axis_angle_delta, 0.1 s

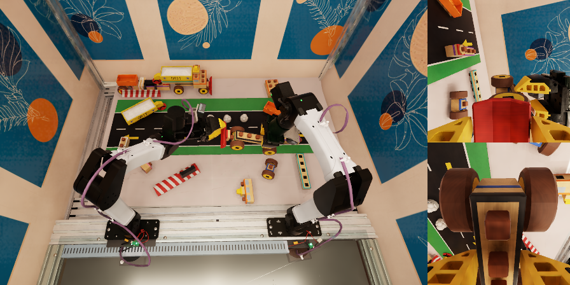R 269 -188 213, 12 28 -95, -99 7 -11, 31. L 317 -32 215, 23 -96 -18, -14 -22 97, 43. Camera -166 -1 943, 50 -1 -87, -1 -100 0

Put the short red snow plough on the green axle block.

right position: -0.1 -0.9 -0.2; rotation: -0.90 0.20 -0.39 2.6; gripper: 0.0
left position: -0.7 1.7 0.8; rotation: 0.20 -0.22 -0.96 1.3; gripper: 0.0
